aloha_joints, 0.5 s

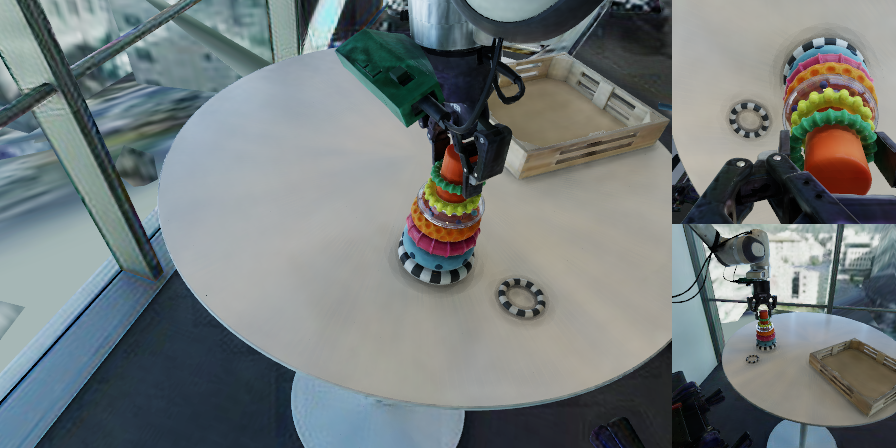R joints 24 23 -4 -107 -5 122 121, 572 180 161, -9 -14 -99, 99 -14 -7, 63. Camera 285 501 500, 61 -34 -72, -49 -87 0
[0.411, 0.404, -0.073, -1.864, -0.088, 2.134, 2.117, 0.71]

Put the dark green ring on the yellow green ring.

[0.420, 0.435, -0.081, -1.858, -0.110, 2.158, 2.137, 0.26]
